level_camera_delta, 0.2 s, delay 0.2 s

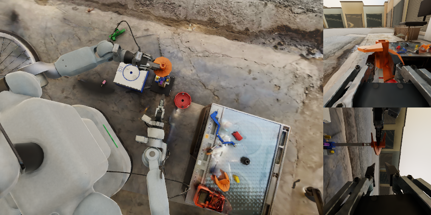R 4 864 145, 18 8 98, -3 -100 8, 22. L -4 877 302, 96 2 -27, -27 0 -96, 26. Camera 1253, 0 99 11, 100 0 0

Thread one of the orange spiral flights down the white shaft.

R500500500500500500501 L499502500500501498474
